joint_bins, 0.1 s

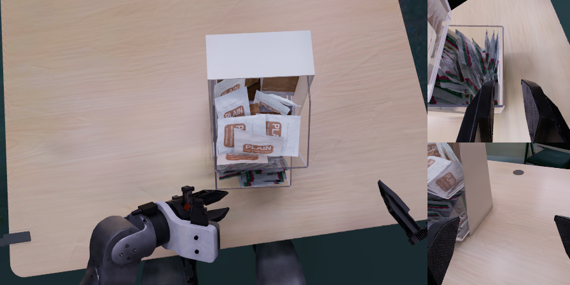R joints 23 -20 -67 -36 31 42 73, 166 -278 190, 89 38 -27, 38 -92 -6, 82. L joints -3 26 -26 -51 31 25 -70, 159 -24 118, 20 -82 -54, -88 9 -46, 22. Camera 140 -11 715, 19 -2 -98, -14 -99 -1

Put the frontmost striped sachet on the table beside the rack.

128 128 128 128 128 128 128 255 125 125 124 128 132 131 126 68
